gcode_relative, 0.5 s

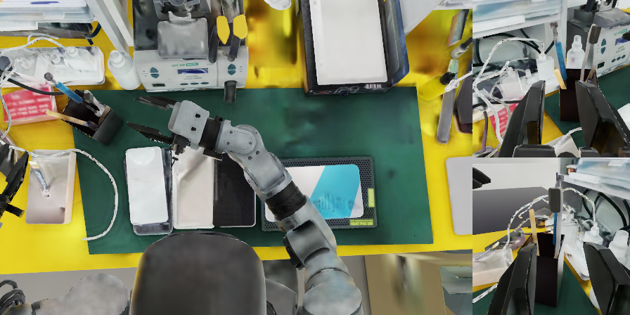R 287 131 154, 25 97 1, 97 -25 -1, 35. L 210 303 186, 91 -36 -19, -38 -92 -7, 25. Camera 134 -5 854, 12 -3 -99, 3 -100 3

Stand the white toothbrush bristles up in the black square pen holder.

T1 G91 G1 X-1.6 Y-6.8 Z2.9 A0.2 B0.2 C-0.1 S35.9
T2 G91 G1 X0.0 Y0.0 Z0.0 A0.0 B0.0 C0.0 S25.5
